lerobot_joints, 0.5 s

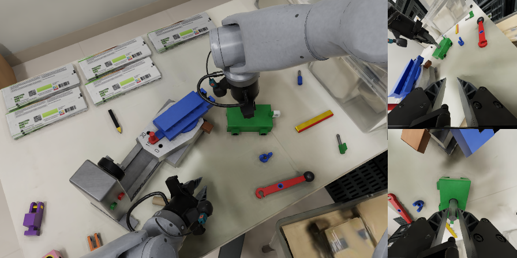R joints 18 -61 -64 -75 63 42 44, 438 -308 75, -11 -22 -97, 91 -42 -1, 18. L joints 38 -52 15 -114 -17 27 15, 321 -101 59, 47 -70 -54, -80 -8 -60, 22. Camera 117 23 809, 41 -21 -89, -47 -89 0
{"right_j1.pos": 18.2, "right_j2.pos": -61.0, "right_j3.pos": -63.5, "right_j4.pos": -75.5, "right_j5.pos": 63.1, "right_j6.pos": 42.0, "right_j7.pos": 44.0, "right_grip.pos": 22, "left_j1.pos": 37.7, "left_j2.pos": -51.6, "left_j3.pos": 15.3, "left_j4.pos": -113.8, "left_j5.pos": -17.5, "left_j6.pos": 27.2, "left_j7.pos": 15.1, "left_grip.pos": 27}

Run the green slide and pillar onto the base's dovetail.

{"right_j1.pos": 22.3, "right_j2.pos": -62.2, "right_j3.pos": -66.6, "right_j4.pos": -77.3, "right_j5.pos": 65.3, "right_j6.pos": 41.4, "right_j7.pos": 44.9, "right_grip.pos": 0, "left_j1.pos": 37.7, "left_j2.pos": -51.6, "left_j3.pos": 15.3, "left_j4.pos": -113.8, "left_j5.pos": -17.5, "left_j6.pos": 27.2, "left_j7.pos": 15.1, "left_grip.pos": 28}
